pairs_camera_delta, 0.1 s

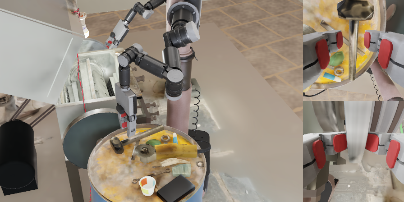R -334 -347 2734, -57 73 38, -24 -59 77, 16. L -121 149 1900, 0 79 62, -49 -54 69, 55. Base. Head 14 58. Camera 1378, 0 -79 -61

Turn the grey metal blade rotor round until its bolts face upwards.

R: position x=-5 y=-7 z=-5 rotation rx=+0.2 ry=+0.3 rz=-0.3 grip=-2 | L: position x=+0 y=+0 z=+0 grip=-1 | base forward=+0 left=+0 turn_left=+0.0 | head pan=-0.1 tilt=+0.1
